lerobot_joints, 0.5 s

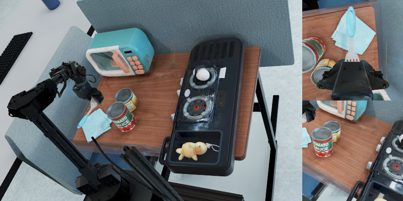R joints 32 10 19 8 54 -145, 272 190 90, 3 15 -99, 13 98 15, 35. Camera -172 -512 743, 48 52 -71, 34 -85 -40
{"j1.pos": 32.1, "j2.pos": 9.5, "j3.pos": 19.1, "j4.pos": 7.7, "j5.pos": 54.1, "j6.pos": -145.4, "grip.pos": 68}

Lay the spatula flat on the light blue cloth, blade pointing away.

{"j1.pos": 35.5, "j2.pos": 21.5, "j3.pos": 16.9, "j4.pos": 9.5, "j5.pos": 46.2, "j6.pos": -155.1, "grip.pos": 56}
